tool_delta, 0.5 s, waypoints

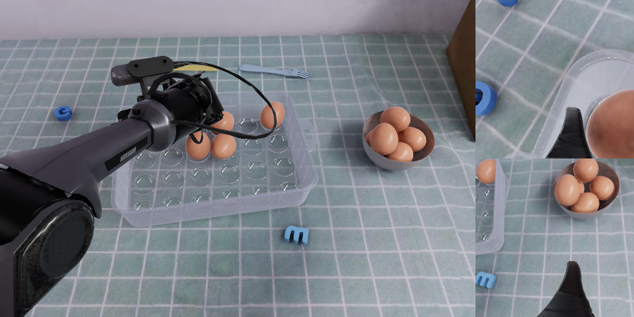R 289 324 220, -16 68 72, 98 17 6, 62. L -175 495 456, -53 70 47, 81 25 53, 55. Camera 543, -1 79 61, 100 2 0

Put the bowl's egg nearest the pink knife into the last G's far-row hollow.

R581500627491457515499 L576428541499486461499
